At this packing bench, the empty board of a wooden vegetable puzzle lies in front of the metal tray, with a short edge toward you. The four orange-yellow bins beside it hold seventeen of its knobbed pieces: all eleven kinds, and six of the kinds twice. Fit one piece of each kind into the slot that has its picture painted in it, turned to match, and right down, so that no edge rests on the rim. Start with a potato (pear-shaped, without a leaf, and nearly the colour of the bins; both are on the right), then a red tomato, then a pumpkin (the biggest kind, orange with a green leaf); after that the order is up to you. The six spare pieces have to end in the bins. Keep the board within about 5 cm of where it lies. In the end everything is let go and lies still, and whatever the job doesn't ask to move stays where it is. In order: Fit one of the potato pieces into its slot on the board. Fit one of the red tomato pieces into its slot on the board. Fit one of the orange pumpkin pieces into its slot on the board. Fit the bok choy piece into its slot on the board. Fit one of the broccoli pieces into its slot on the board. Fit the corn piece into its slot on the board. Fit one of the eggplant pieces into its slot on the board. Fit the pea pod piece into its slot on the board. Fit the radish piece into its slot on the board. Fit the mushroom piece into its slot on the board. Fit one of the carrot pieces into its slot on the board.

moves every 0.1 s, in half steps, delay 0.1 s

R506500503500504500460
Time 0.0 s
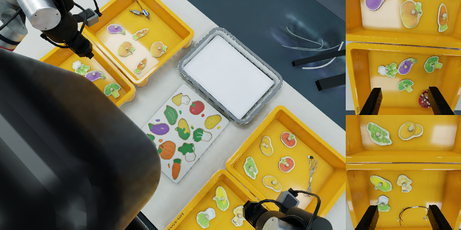C577 R559678216505600503571499429063e524632162 L425676345507600505576498436061e374633303

R511500509500510500460
R538512528499532501474e542490526
R561522547498552504493e558490550
R586552564498568504500
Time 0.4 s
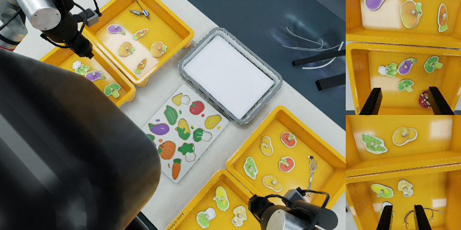C577 R564679220504600502557500418024e528632167 L425676345507600505576498436061e374633303

R600582576498580504500
R583596570500572506500e538504607
R569598558500560506500e533492598
R544574532500536503500
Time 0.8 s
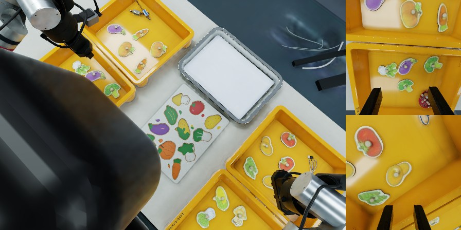C577 R583696233502600500507500400024e537633186 L425676345507600505576498436061e374633303

R518550519500516503500
R506526506499506501500
R500508503
hold
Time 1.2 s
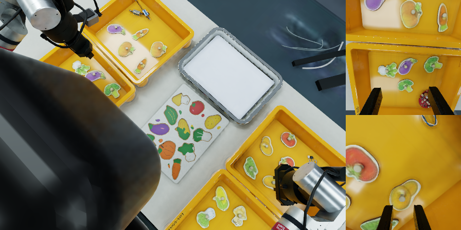C577 R587705237500600500494500400024e539632195 L425676345507600505576498436061e374633303

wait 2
R501506501
R501514501
R499518501
R499518501
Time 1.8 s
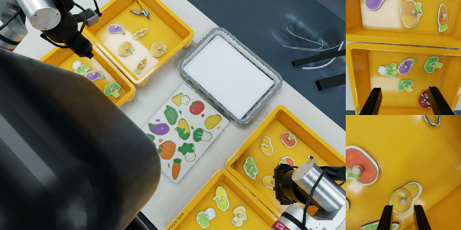C577 R587707237500600500494500400024e539633196 L425676345507600505576498436061e374633303

R500518503
R501516501
R500512500
R499508499
